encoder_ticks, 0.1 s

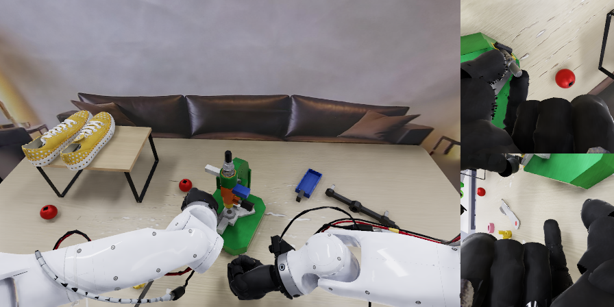R joints -33 -39 -14 -103 -139 -1 -26, 342 -32 60, 68 21 -70, 30 -95 0, 29, tips -44 -127 196, -23 -160 196, -42 -128 96, -29 -131 86, -8 -124 83. L joints 47 -62 -9 -94 79 42 -54, 460 79 60, 0 6 -100, 99 15 0, 16, tips -10 143 196, -8 160 182, -28 134 93, -16 135 89, 2 128 78. Camera 83 -17 686, 72 1 -69, 1 -100 -1
1667,1600,1886,878,472,2039,1748,29,-44,-127,196,-23,-160,196,-42,-128,96,-29,-131,86,-8,-124,83,2588,1341,1948,974,2943,2522,1431,16,-10,143,196,-8,160,182,-28,134,93,-16,135,89,2,128,78

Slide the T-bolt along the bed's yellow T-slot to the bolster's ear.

1667,1600,1886,878,472,2039,1748,32,-44,-127,196,-23,-159,196,-42,-128,96,-29,-131,86,-8,-124,83,2590,1340,1948,977,2943,2524,1434,20,-10,143,196,-8,160,182,-28,134,93,-16,135,89,2,128,78
